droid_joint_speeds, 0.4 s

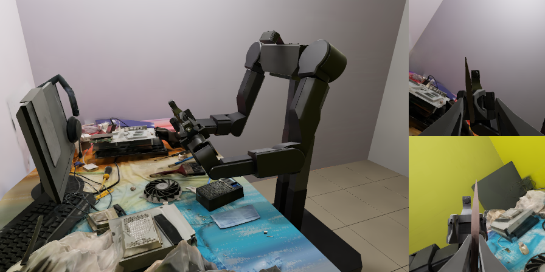R joints -19 4 5 -75 -74 52 47, 467 -31 250, 34 90 27, 84 -16 -51, 8. L joints 27 -11 -20 61 97 -66 -47, 469 50 264, 15 -88 45, -87 10 48, 35. Camera 719 936 548, -32 -88 -34, -94 34 0

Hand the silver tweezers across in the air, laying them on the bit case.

[0.00, -0.02, 0.01, 0.00, -0.03, 0.00, -0.01, 1.00, 0.02, 0.01, -0.02, -0.03, 0.04, -0.04, -0.01, 0.64]
